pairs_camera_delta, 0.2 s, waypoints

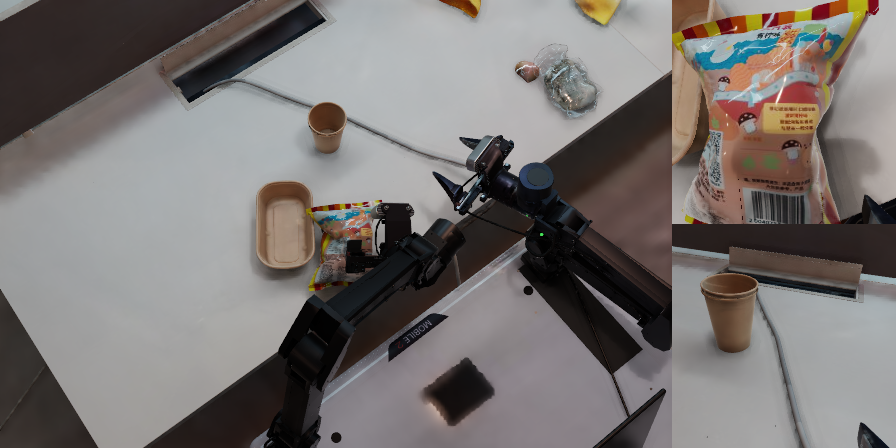R 222 -125 1609, -78 -49 39, 60 -75 26, 88. L 63 52 1558, -45 -14 88, 89 1 45, 88. Camera 1550, 0 -40 -91

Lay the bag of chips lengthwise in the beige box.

L: position x=-13 y=-8 z=+17 rotation rx=+0.5 ry=+0.8 rz=+0.3
